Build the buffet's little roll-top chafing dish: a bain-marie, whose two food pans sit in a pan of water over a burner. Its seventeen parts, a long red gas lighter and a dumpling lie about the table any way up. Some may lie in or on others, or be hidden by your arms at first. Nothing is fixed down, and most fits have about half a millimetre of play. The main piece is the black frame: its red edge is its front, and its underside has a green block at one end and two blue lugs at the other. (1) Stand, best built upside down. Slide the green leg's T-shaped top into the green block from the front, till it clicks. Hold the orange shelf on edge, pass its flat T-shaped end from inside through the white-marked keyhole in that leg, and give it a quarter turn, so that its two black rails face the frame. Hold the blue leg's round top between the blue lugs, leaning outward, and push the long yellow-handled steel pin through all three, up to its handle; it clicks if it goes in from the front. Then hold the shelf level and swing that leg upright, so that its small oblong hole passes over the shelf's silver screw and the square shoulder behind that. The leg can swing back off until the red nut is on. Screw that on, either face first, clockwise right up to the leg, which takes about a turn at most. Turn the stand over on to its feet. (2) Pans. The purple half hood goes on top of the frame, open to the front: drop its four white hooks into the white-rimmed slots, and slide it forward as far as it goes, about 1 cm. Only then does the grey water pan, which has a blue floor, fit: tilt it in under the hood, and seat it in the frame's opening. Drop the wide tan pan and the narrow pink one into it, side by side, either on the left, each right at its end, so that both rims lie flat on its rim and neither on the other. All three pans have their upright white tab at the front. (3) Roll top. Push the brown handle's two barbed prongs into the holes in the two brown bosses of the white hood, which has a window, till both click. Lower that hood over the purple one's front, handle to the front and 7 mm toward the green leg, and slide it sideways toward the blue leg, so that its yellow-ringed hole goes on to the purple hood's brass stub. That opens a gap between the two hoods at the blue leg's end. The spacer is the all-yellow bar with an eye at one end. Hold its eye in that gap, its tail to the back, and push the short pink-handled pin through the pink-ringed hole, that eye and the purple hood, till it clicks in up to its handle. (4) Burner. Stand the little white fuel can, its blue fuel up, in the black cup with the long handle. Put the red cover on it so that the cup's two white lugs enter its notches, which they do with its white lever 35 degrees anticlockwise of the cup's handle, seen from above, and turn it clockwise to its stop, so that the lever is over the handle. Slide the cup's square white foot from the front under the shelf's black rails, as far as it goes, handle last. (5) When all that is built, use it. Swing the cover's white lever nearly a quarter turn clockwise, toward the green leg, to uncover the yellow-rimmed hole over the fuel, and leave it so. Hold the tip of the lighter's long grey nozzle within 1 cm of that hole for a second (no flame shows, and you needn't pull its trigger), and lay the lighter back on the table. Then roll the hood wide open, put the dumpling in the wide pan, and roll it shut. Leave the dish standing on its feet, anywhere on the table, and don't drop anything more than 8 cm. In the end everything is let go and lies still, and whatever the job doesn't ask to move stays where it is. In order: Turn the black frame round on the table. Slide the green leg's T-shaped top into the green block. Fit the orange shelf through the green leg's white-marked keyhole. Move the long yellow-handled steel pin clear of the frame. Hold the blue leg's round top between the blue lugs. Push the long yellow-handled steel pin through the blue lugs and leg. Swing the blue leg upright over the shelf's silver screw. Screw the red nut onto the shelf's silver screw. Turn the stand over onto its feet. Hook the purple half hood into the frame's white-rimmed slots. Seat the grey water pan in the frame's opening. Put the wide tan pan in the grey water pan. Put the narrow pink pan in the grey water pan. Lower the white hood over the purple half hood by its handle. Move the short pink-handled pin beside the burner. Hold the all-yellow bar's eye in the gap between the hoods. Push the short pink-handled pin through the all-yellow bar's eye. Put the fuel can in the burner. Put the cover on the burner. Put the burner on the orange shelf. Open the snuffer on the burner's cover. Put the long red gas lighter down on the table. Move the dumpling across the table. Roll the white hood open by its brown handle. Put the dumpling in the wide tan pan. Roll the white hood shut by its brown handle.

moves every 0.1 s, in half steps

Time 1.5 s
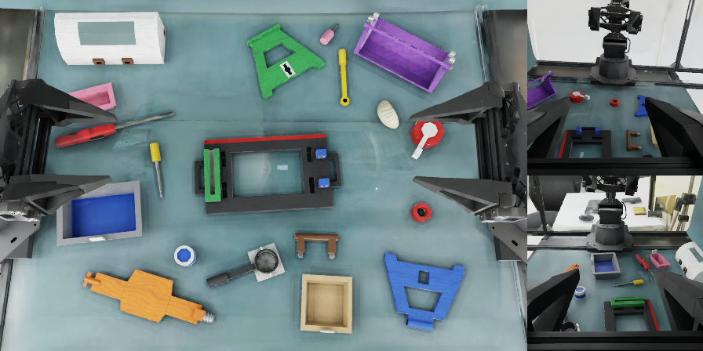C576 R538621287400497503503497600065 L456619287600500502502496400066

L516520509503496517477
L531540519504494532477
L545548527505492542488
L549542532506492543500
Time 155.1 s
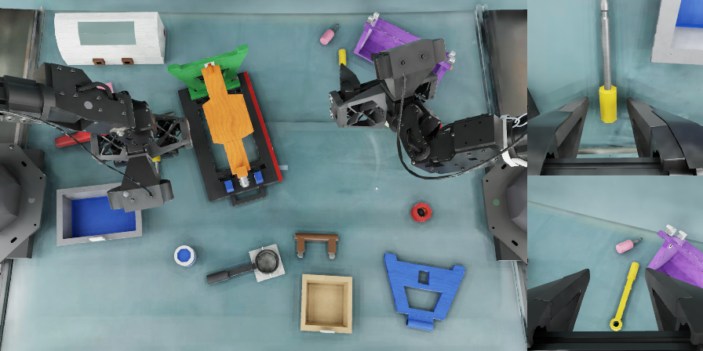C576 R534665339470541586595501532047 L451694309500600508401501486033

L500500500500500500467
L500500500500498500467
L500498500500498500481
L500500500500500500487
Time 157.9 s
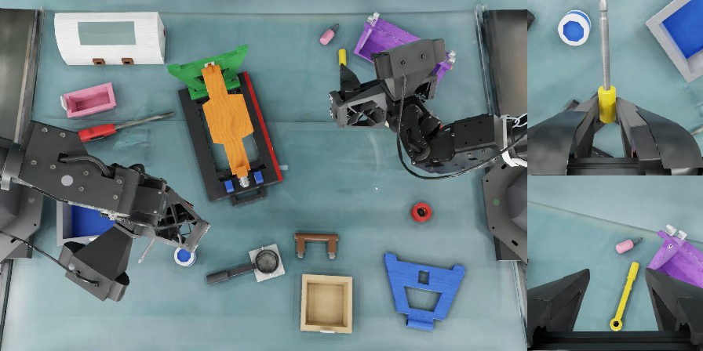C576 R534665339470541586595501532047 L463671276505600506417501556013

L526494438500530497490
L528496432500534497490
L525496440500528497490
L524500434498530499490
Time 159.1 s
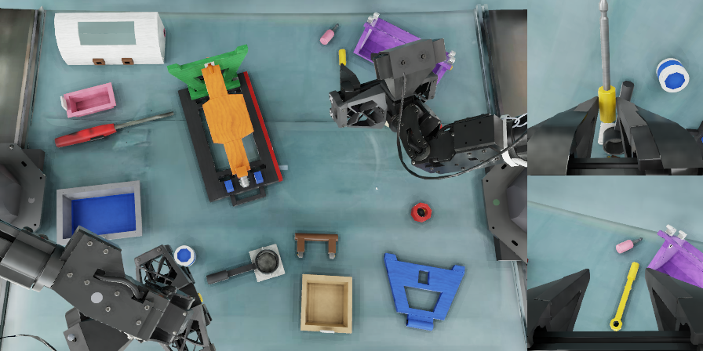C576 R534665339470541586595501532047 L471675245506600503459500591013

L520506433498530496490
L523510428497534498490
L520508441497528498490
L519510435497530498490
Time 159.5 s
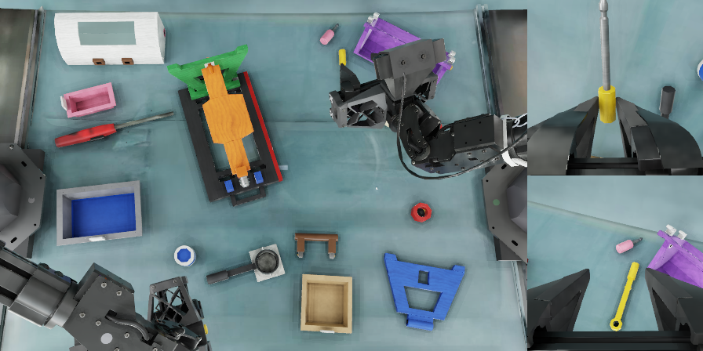C576 R534665339470541586595501532047 L473679235506600501477500597013

L520514429498534496490
L518510439498526496490
L515514444498524496490
L517516451498522496490
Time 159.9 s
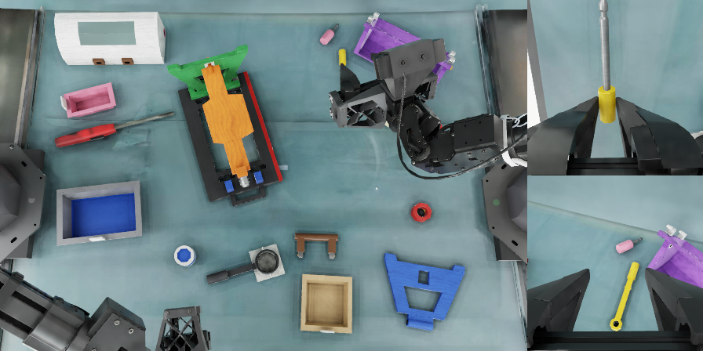C576 R534665339470541586595501532047 L474684225506600500495500600013

L517516458497520498490
L515508464497516498490
L513508475497510498490
L511508484496504495490
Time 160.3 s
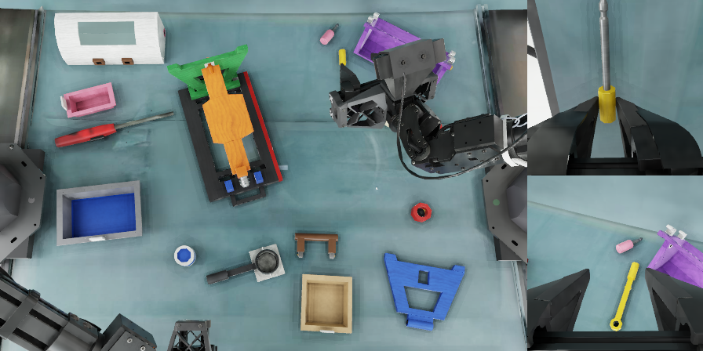C576 R534665339470541586595501532047 L475688221505600500503500600013

L511506488496502495490
L507506493
L503510492
L502510494
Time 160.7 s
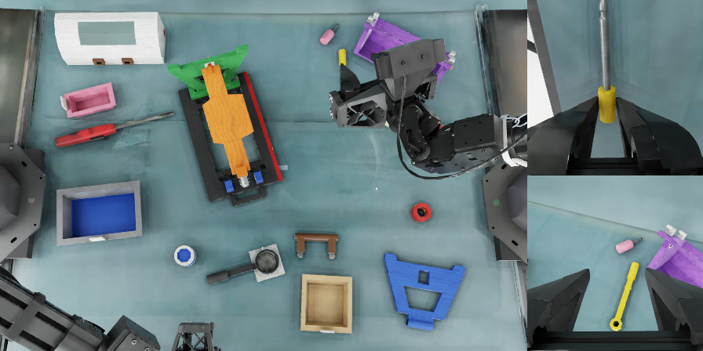C576 R534665339470541586595501532047 L476690220507600498504501600013

L502510497
L500506497
hold
hold
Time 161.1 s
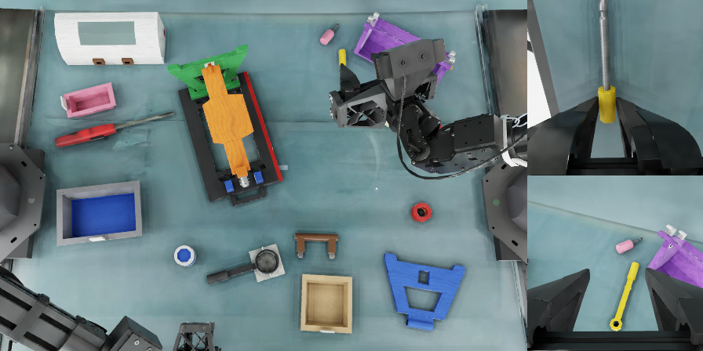C576 R534665339470541586595501532047 L476692219507600498504502600013

L500496497
L500496497
L500496497
L501496498
L503496500
L503496500
L503496500
L503496500
L503496500
L503496500
L503496500
L503496500
L503496500
L503496500
L503502500
L503508500
L503512500500500497490
L502516501
L502512501
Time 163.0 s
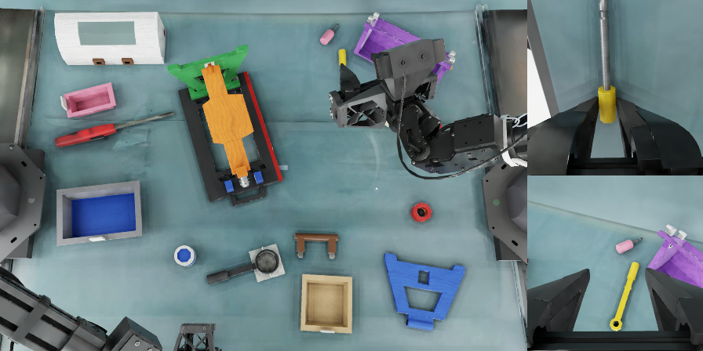C576 R534665339470541586595501532047 L476694219509600498505502600013

L500508500
hold
L500504503
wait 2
L500502500501500498519
L502502501501498498519
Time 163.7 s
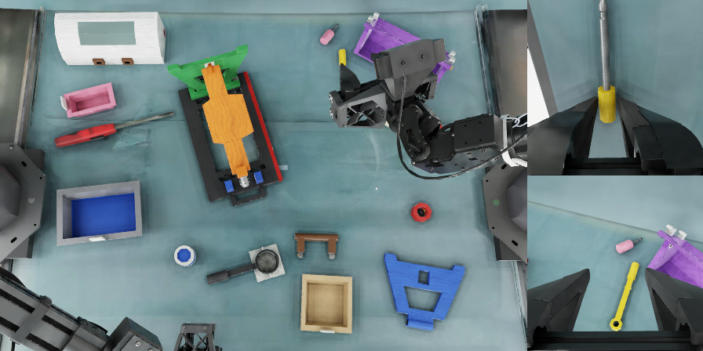C576 R534665339470541586595501532047 L477694219509600498505502600023

L500502500500498500515
hold
hold
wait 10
R503502478498484499510 L497480500
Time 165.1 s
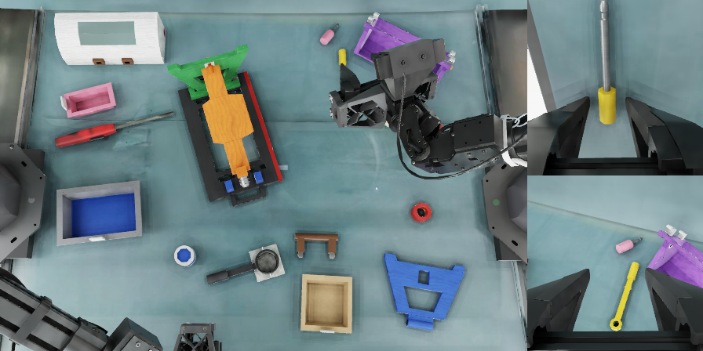C576 R535665339470541586594501533049 L476694219509600498504501600031

R507506459494466498510 L497460500
R510504441493456500506 L497442500
R508504432493452500500 L503426495
R508506430494452498500 L507440493496502495500
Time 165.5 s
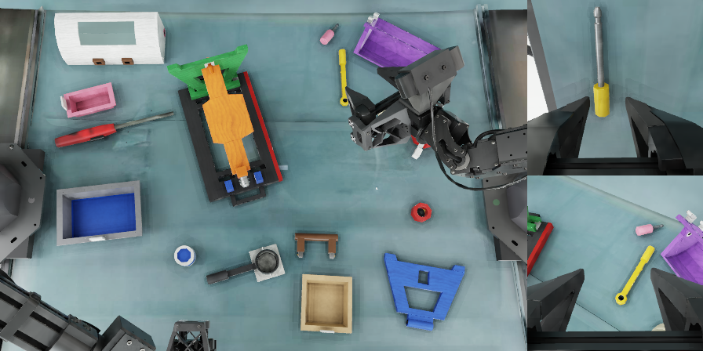C576 R536666330450545574584502555057 L475689221506600500504500600031

R510508429492450497500 L510458490495502494500
R512508428492450497500 L510470490496502495500
R513508426494452498500 L511476491496500495500
R513510422495452497500 L511476491496502495500
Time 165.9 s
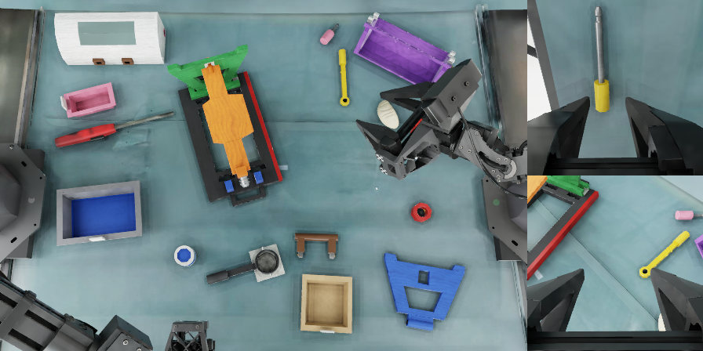C576 R538666317432548555565504576057 L474688221506600500503500600031

R515510423495452497500 L512474489496502492500
R515510423496450495500 L512474489496502492500
R516512421497450493500 L511476491496502495500
R518514422499452492500 L511476491496500495500
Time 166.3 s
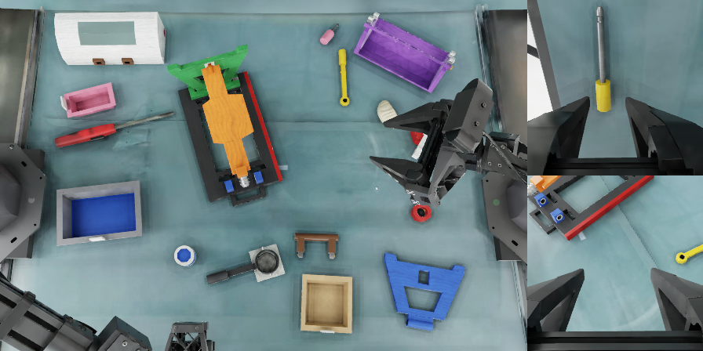C576 R541667303420550532540504592057 L474688220506600500504500600031

R519514421499452492500 L511476491496500495500
R518514422501452488500 L511476491496502495500
R518516422502452487500 L513476492496500495500
R519516423503454485500 L513476492496500492500
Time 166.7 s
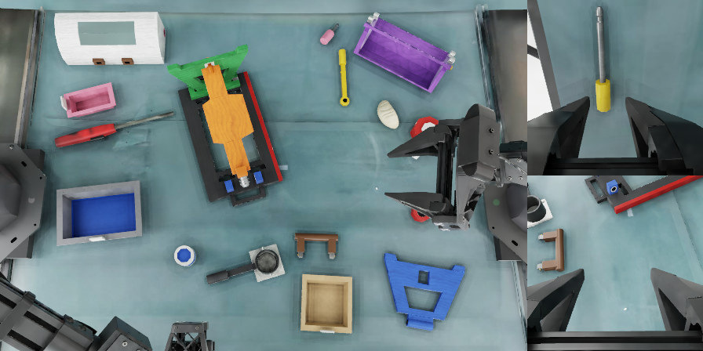C576 R544668290417555510513502599057 L474687220506600500504500600031

R520518426506454485500 L513478492496500492500
R519518428507454483500 L510478492496500495500
R520518429508454481500 L509478494
R518514432509456480500 L509478494496502495500
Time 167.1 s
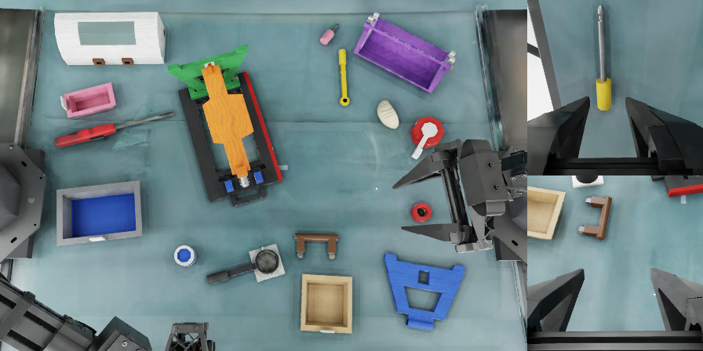C576 R548671278423563490485498599057 L474687220507600500504500600031

R513508433510456482500 L510478492496502495500
R508504437513456482500 L510478492496502495500
R508506440512458479500 L512478494496502495500
R510508441512458479500 L512478494496502495500
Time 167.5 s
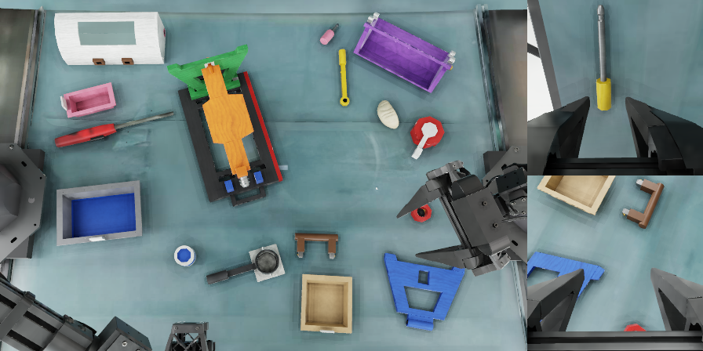C576 R551673269433571478463494593057 L474687220507600500504500600031

R509508442512460479500 L512478494496502495500
R507508444514460480500 L510478492496502495500
R509508445515460479500 L510478492496502495500
R509510445515460479500 L509480494496500495500
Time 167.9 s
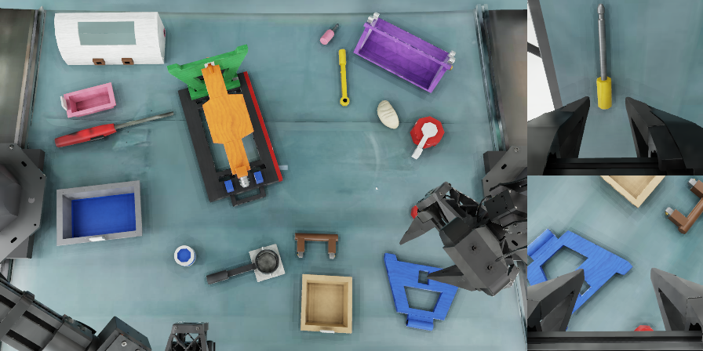C576 R554675260449581470440492580057 L475687220507600500504500600031

R508510447517460480500 L509482494
R508510447518462481500 L509482494
R509510448519462479500 L507482493
R508510450519462479500 L507482493
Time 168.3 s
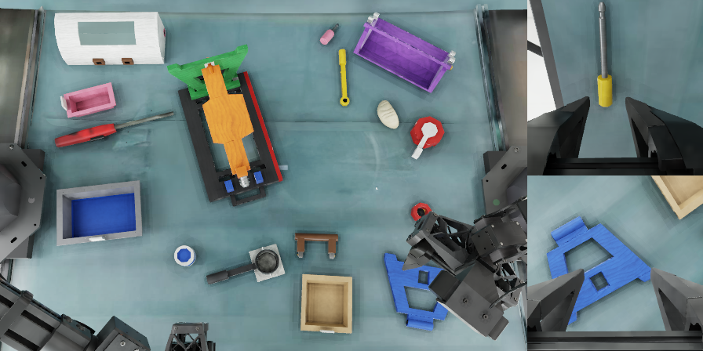C576 R557678251469591471420493560057 L475686220508600499504500600031

R507512451521462480500 L506486495
R507512451521464483500 L507490497
R510514451521464483500 L507490497
R505508465512476489500 L505490496
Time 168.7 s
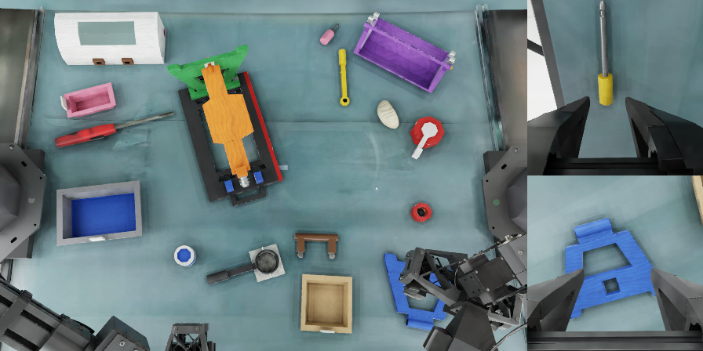C576 R559681245485596479409495541057 L475686220508600499504501600031

R503508471512480489500 L505490496
R503508471514480490500 L505490496
R506510467514478490500 L505490496
R503504475509486494500 L504492498
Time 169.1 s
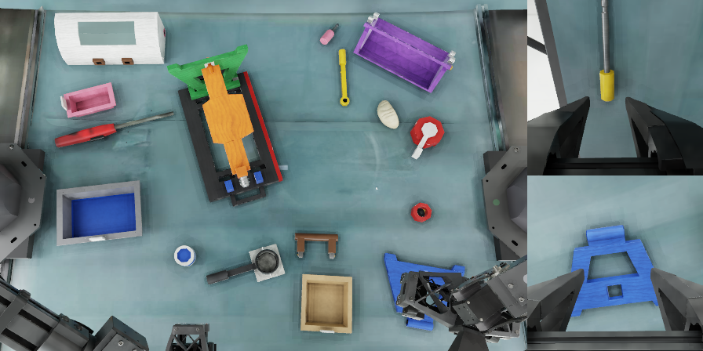C576 R561683242492599486404497529057 L475685219509600498504501600031

R500504478506488495500
R499504480509488494500
R502506477509488494500
R504506476509486494500
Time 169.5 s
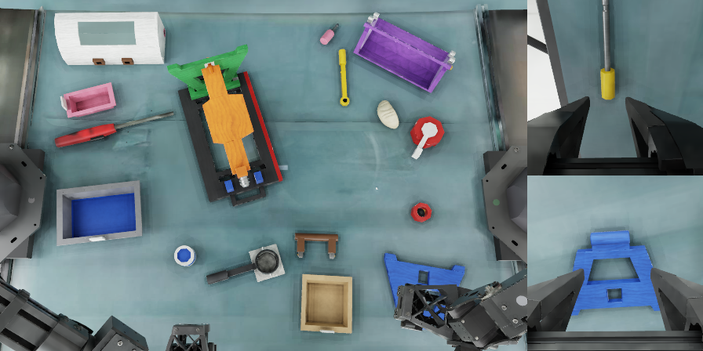C576 R561685240496600492402498522057 L476685219509600498504501600031

R503506478509488494500
R503504482506490495500
R500500486502496497500
R499498487
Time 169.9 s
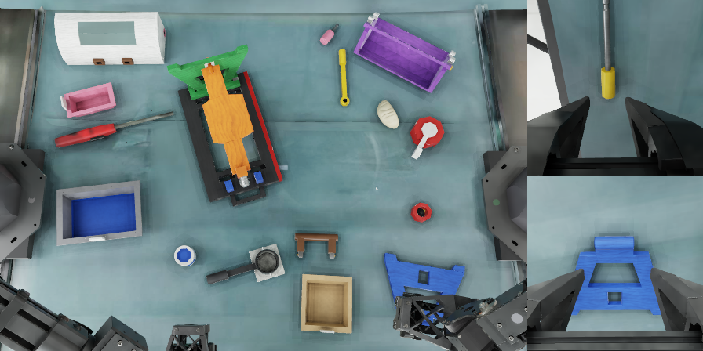C576 R561686239499600496402500518057 L476684219509600498504502600031

R500496490
R500496490
R501496488
R501496488
R501496491
R500496490
R500496490
R501498491
R501498491
R501498491
R500496490
R499496492
R502498494
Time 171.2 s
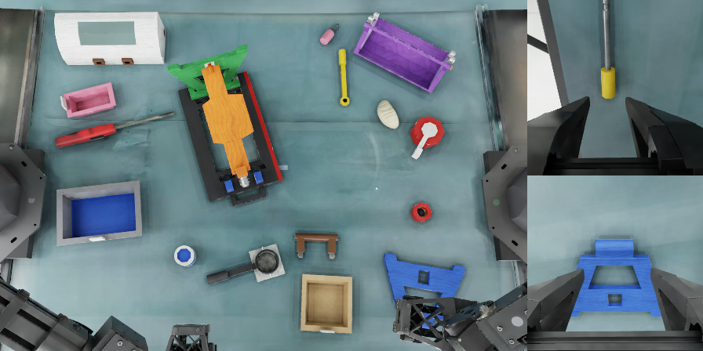C576 R561685238499600495401500517057 L476684219509600498504502600031

hold
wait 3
R501518498
R500534497
R502536497
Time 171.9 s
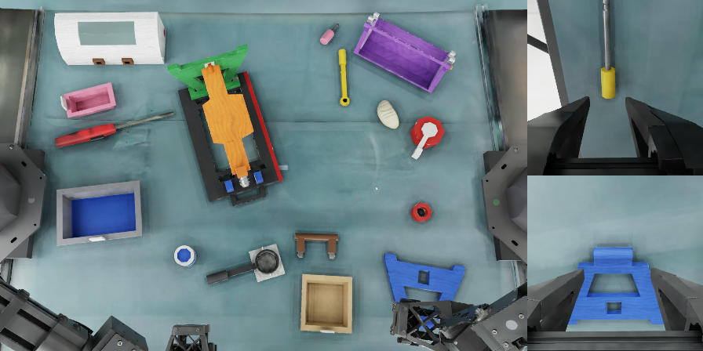C576 R560688237499600494402500517057 L476684219509600498504502600031

R506536502
R508532503
R508530506
R508524506
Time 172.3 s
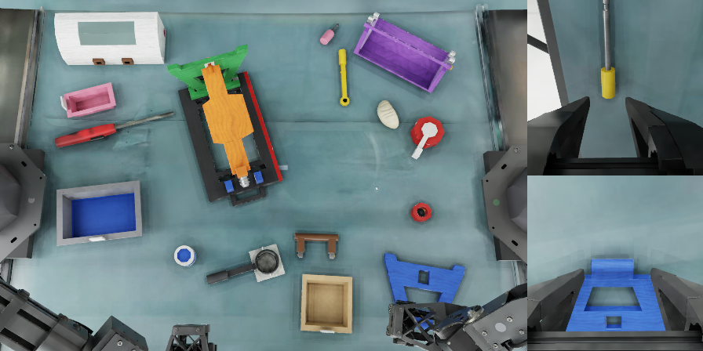C576 R560693236499600494402500518057 L476684219509600498504502600031

R508522506
R508522506
R507524507
R507522507
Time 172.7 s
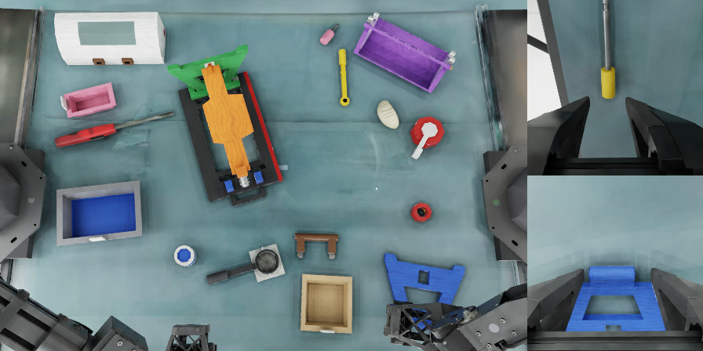C576 R560695236499600494402500518057 L476684219509600498504502600031

R509516509
R509510509
R509506509
R508506506
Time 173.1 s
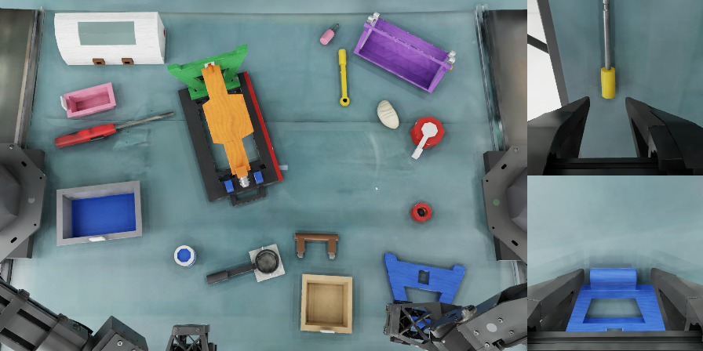C576 R561697236499600494402500518057 L476684219509600498504502600031

R507504505
R505504503
R505502503
R505502503
R505502503
R505502503
R505502503
R502502504
R502502504
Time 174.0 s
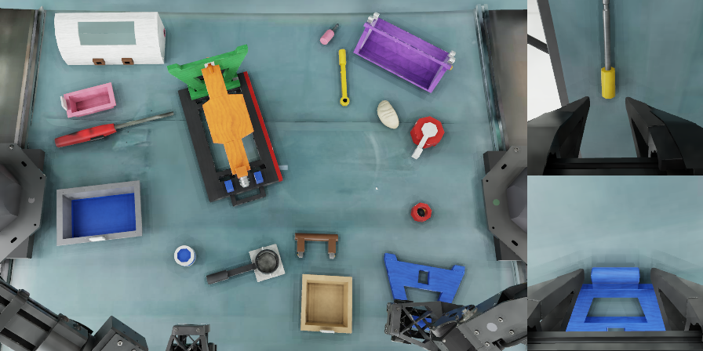C576 R561697237499600495402500518057 L476684219509600498504502600031

hold
hold
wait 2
R500498500499500502460
R500500500499500502460
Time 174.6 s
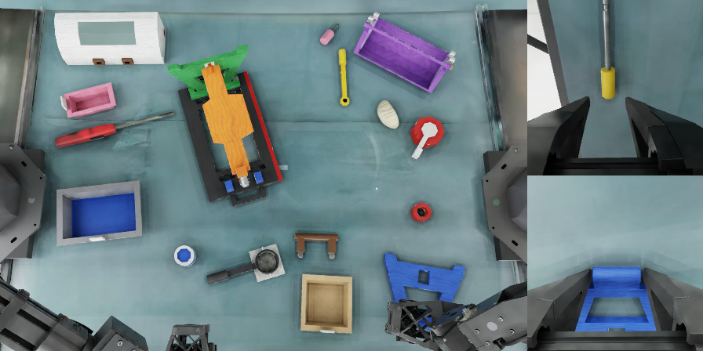C576 R561697237499600495402500517042 L476684219509600498504502600031

R498498499499500502460
R498498499500500500461
R500498500500500500461
R498498499500500500461
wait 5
R498476499 L500500500500500500494
